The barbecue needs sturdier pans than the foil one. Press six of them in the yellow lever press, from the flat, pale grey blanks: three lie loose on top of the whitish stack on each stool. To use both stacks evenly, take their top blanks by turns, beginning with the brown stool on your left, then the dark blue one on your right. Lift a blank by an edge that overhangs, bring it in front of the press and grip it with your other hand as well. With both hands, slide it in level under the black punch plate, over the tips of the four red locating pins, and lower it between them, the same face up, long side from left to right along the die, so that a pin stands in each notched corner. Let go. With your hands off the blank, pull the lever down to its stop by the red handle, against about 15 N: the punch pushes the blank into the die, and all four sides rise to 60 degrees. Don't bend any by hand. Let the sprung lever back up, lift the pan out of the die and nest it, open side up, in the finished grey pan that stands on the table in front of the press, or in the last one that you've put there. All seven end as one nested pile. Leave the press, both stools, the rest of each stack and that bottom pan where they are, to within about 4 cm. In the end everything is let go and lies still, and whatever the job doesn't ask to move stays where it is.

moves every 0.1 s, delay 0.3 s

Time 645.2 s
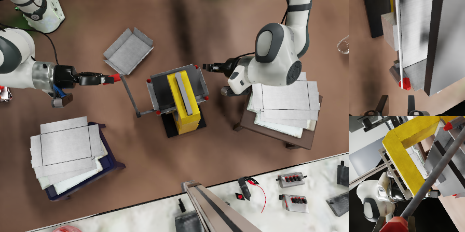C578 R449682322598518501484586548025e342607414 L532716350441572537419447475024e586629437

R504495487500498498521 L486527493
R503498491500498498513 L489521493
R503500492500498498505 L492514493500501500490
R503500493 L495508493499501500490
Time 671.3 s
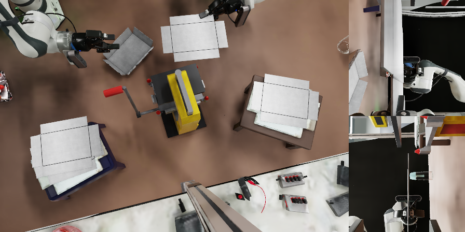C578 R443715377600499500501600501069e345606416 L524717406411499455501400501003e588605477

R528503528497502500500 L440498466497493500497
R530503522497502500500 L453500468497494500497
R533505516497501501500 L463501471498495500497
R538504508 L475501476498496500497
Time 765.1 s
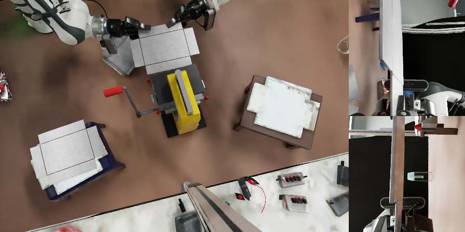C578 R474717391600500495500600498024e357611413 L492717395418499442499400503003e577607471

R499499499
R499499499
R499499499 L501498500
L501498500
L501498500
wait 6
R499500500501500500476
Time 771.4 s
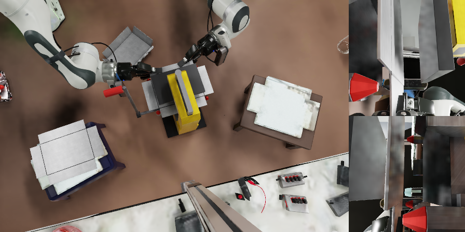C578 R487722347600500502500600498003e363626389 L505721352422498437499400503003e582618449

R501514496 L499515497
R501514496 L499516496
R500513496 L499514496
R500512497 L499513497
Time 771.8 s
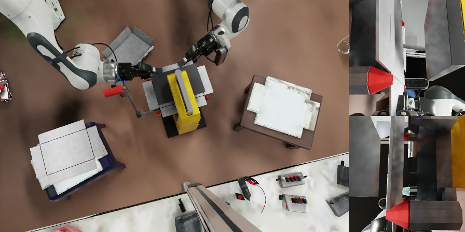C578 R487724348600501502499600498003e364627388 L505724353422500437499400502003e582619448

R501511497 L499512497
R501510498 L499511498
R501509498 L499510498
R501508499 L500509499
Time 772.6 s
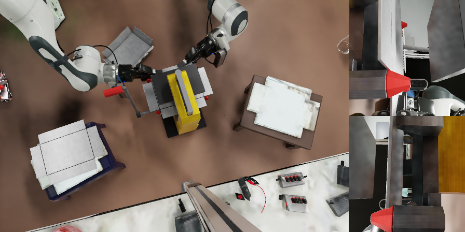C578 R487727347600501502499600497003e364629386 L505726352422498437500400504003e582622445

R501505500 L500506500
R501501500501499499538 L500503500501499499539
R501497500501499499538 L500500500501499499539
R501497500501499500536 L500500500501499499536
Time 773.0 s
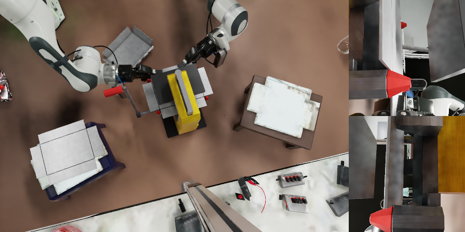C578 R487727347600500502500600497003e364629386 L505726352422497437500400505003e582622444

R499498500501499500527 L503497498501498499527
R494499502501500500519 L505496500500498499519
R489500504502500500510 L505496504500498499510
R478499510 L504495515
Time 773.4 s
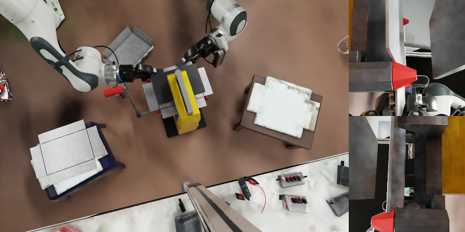C578 R488726347600500502501600497027e365629386 L503727354422497438500400504028e582622444

R468498516 L504493525501498499500
R454488515505500501510 L508487530503502495500
R443478512508501503510 L514480533505505492500
R435459501514501505507 L525471526508511485500
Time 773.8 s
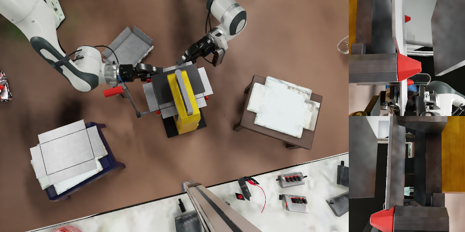C578 R487727348600500503500600498042e364629386 L503729356422498438500400504042e582622445

R430445493520502507500 L534464521512517479500
R428434487525502508500 L544459512515520474500
R426431484527502510500 L551457505516520472500
R429432482528503511500 L551462496518520472481
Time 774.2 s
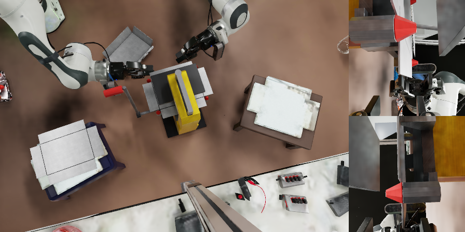C578 R476723348600501502499600506052e359623391 L503728364416507446492400499042e582617451

R432435481527503512500 L547469488520519472481
R446437476523503511500 L542481477523518473485
R459439471519503509500 L538491466525517474494
R478443464513503507500 L534496458526517476500
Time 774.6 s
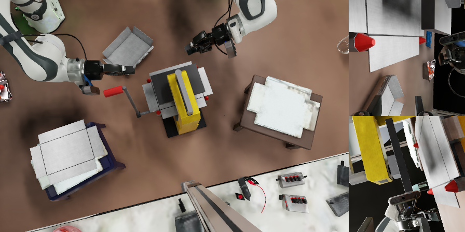C578 R459703340600507503492595529051e348611405 L514718368411537473465407490034e584608466

R492447456509503505500 L531501453528517478500
R502462453506502504500 L529505451527516480500
R506477451505502503500 L527507450525514481500
R506498454504501503500 L522506456519510485500
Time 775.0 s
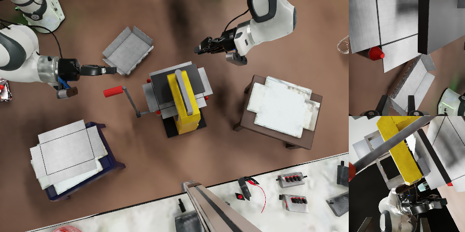C578 R449682330599513504487589544051e341606416 L523714364422563505438424481024e586610463

R506514456504501502500 L517504462514507488500
R504521464504501502500 L511501472508503492500
R502520471504501502500 L508497480504501495500
R499514480503501502500 L507494485502499497500
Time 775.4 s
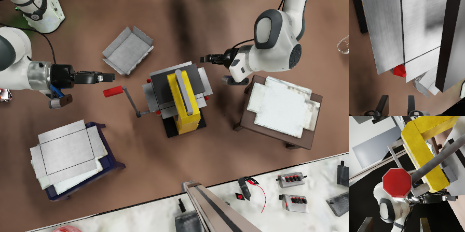C578 R452672319599514503486588545051e342607413 L530716355436570532423441477024e587622444

R497508486502502502500 L508491489501499497500
R495505491502502502500 L509491491500498497500
R494504494502502502500 L509491491500498497500
R494504495502502502500 L507493493
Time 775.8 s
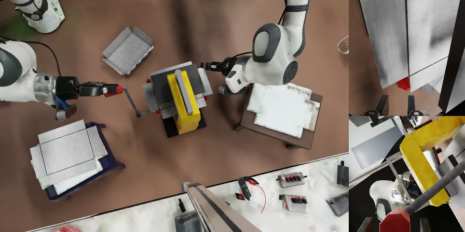C578 R454676313599514504486588546051e344610405 L530718352440570538420444477024e586629437

R493505495502502502500 L505496496
R494504496502501502500 L502499499
R496503498
R498502500
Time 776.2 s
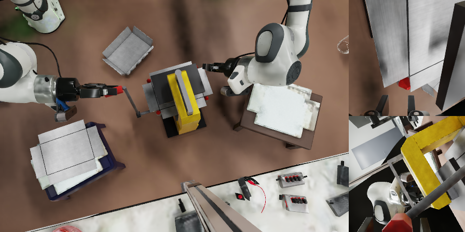C578 R454677311599514503486588546051e344610405 L532716350441571537419446476024e587629437

hold
R501500502
R501500502
hold
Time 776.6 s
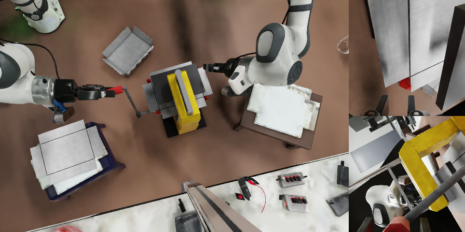C578 R452677310599516503485587547051e344610404 L532716349441572537419447475024e587629437

hold
hold
hold
hold
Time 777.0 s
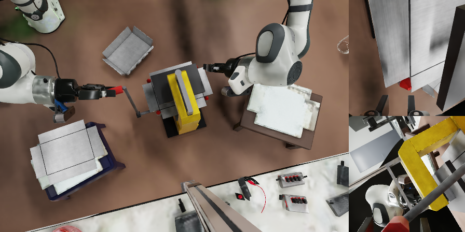C578 R453677310599516503485587548051e344610404 L532716349441572537419447475024e587629437

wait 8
R500500500500500500460
R500500500500500500460
R500501500500500500460
R500501500500500500461
R500501500500500500470
R500500500500500499474
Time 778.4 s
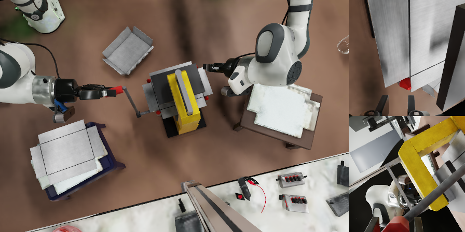C578 R453677310599516503485587548034e344610404 L532716350441572538419447475024e587629437

R499501505500500499474
R497502510500500499474
R493507524
R489512538
R484520554
R481527564
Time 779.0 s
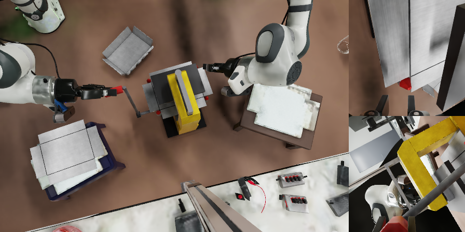C578 R453678311599516503484587548025e343610405 L532716350441572538419447475024e587629437

R479536569
R479543569
R480550565
R482554560
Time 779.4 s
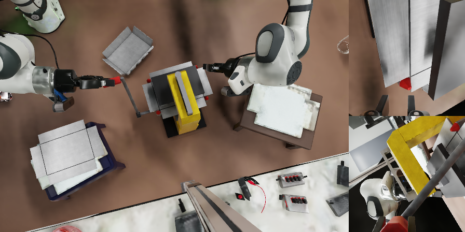C578 R449681322599515503485586548025e342607412 L532716350441572538419447475024e587629437

R484556552
R487555543
R487562543
R486572544
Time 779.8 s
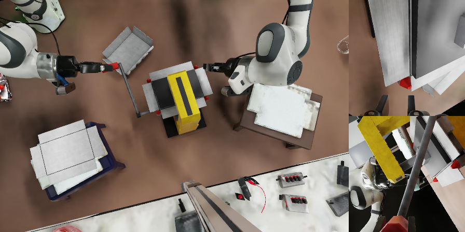C578 R444692338599514503486586549025e340605419 L532716350441572538419447475024e587629437

R488576541501500503490
R489579537501500503490
R490578531502500504490
R492576525502500504490
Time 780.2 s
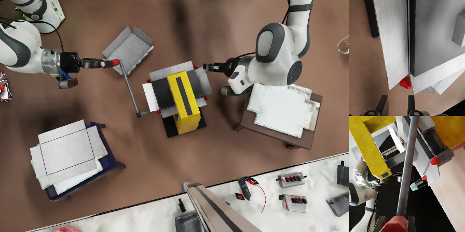C578 R442701346599513502488588547025e341605418 L532716350441572538419446475024e587629437

R494573520501500503490
R495570515501500503490
R497567511500500503490
R498564507
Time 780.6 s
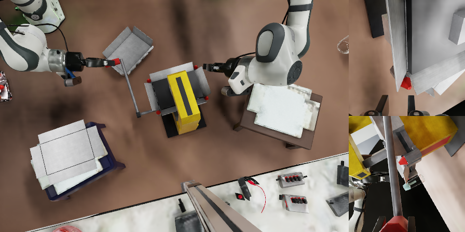C578 R440713352599513502488587547025e342607413 L532716350441572537419446475024e587629437

R499559504
R499555501
R500546500
R500547499500500504490
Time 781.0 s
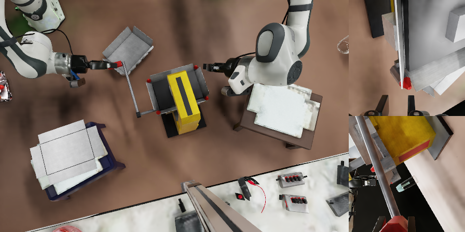C578 R439726355599514503487587548025e344611403 L532716350441572537419446475024e587629437

R500547499501500505490
R500547499501500506490
R500547499501501506490
R500547499502501507490
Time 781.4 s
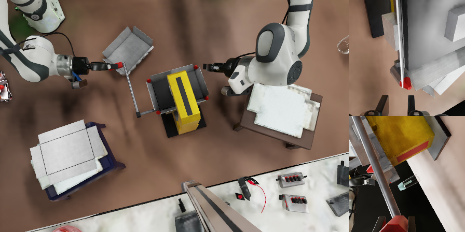C578 R439729355599510503490588547025e345614397 L532716350441572537419446475024e587629437

R499547499502501507490
R499547499502501507490
R499547499502501507490
R499547499502501507490
R499540499502501507490
R499533500502501507490
R500514498502501507490
R500495497502501507490
R501471493502501507490
R503447488501501506490
R506427479499501504490
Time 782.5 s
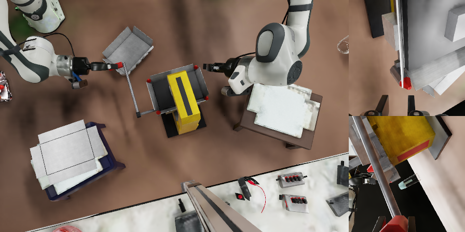C578 R439729355599510503490588547025e345614398 L532716350441572537419446475024e587629437

R508417470498501503490
R511418460498502503490
R513423454498502503490
R515434447499502503490
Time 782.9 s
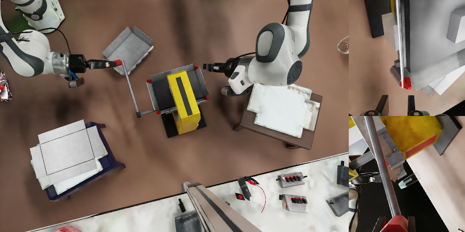C578 R439721354599513505487586549025e343610406 L532716350441572537419446475024e587629437

R516442444
R518451439
R519457435
R520464435 L498503499
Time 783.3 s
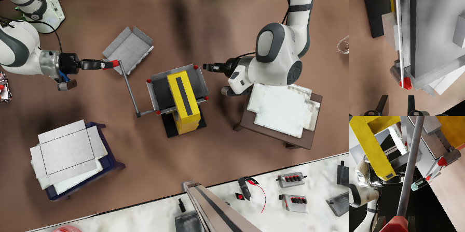C578 R444694340599514503486587548025e341605419 L532716350441572537419446475024e587629437

R520470435 L496506498
R516479447 L491514497
R513486458 L486521495
R508491473500498499521 L484527494
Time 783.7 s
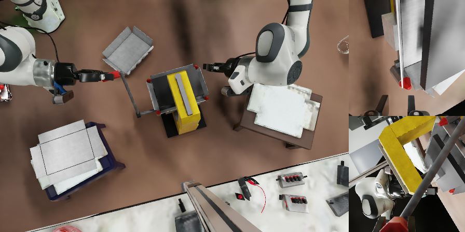C578 R449682323599516501485586548025e341606415 L532716350441572537419446475024e587629437

R505495483500499499520 L483530493
R503496491500499500520 L486526493
R502498495501499500513 L489520493
R501498496 L493512494500501500490
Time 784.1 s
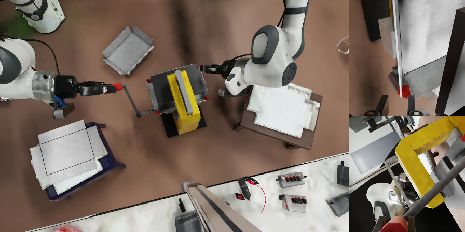C578 R452678313599516502485587548029e343609407 L529720349441572537419446475024e586630436

R501498495 L496507493500501500490
R501499496 L497504493500500500493
R501500497 L497503493
R502500499 L497503493
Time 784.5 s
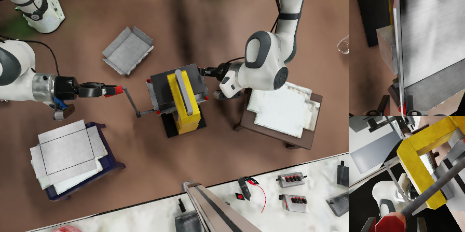C578 R452678312599516502485587548045e343610406 L527726349441571537419446475021e585632434

L497503494
R501499502 L498503494
R500499502 L498503495
L499502497
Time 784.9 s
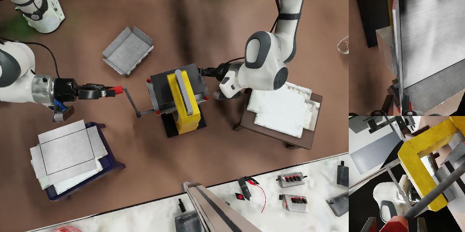C578 R452678310599516502485586548045e343610405 L527726349441571537420446475014e585633434

L500501498
hold
hold
L499499502
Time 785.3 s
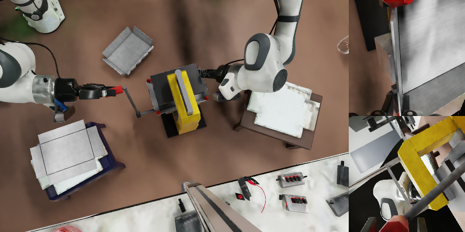C578 R453678311599516503485586548045e344610405 L526727348440571537420446475014e585634433

L498499502
L498499502
L498499502
L498499502
L498499502
R497498504 L498499502500501500486
R494495507 L498499502500501500486
R485491515 L499499502500500500489
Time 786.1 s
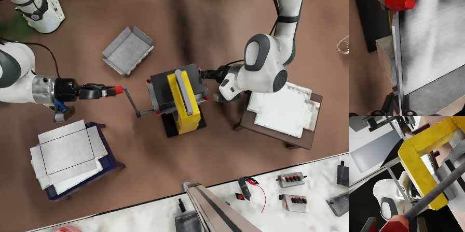C578 R453677311599516503485586548045e344610405 L526727347441572537419446475014e585634432

R477488522499500500500 L501501503
R461494524496500499485 L501501503
R449500523494501499485 L501501503
R436516515489501497488 L502496502
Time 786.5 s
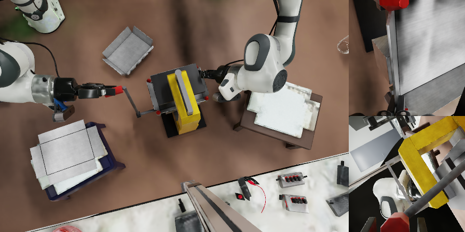C578 R452677312599515503485587548045e343610406 L526726347440571537420446475003e584634432

R429529508486501496500 L502491502
R425539502484501496500 L502481501503501502497
R425544497483501495500 L503470501506501503497
R428545494483501495500 L503466500508501505497
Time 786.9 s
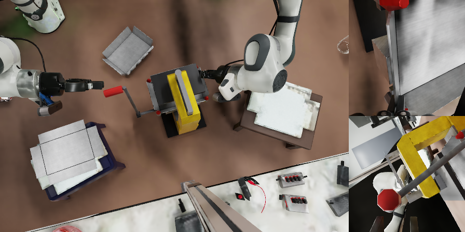C578 R441676315599514503486588545030e340607411 L526726347440571537420446475003e584634432

R430546492482500494500 L504466500509501506497
R432547491482500494500 L505476498506500506497
R432547489482500494500 L505484494503499505497
R433547487482500494500 L503488496502498505497
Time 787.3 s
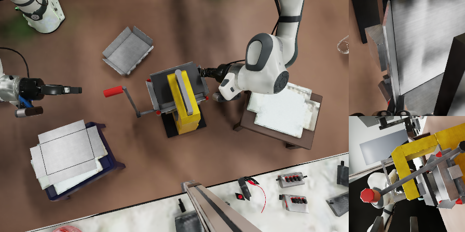C578 R415690314599510500490595531030e335608407 L525721348440569541420447472003e585635432

R433547485482499494500 L502487501503498505497
R440545478483499495500 L499483512505498505497
R446545472485499495500 L497479521506498506497
R459543463488499496500 L495477530507498506497
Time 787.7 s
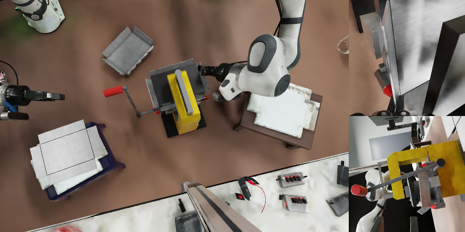C578 R394703313600505499495599516030e329614396 L525718349440566545420447471003e585637431

R469542456490499497500 L495474537508498506497
R479539454493498498500 L496473542507498505497
R484535455494498498500 L497473545506498505497
R489527463495498499500 L497475547505497504497
